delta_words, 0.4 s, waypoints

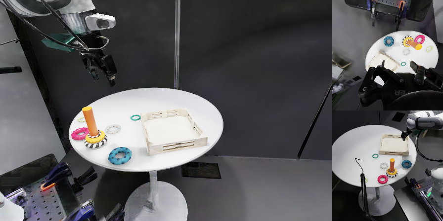R -215 195 547, 9 99 13, -80 -1 60, 88. Camera 530, 0 49 87, 100 1 0

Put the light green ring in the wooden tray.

R left 27 down 35 away 50 tipnear 1 cw 2 tipleft 1
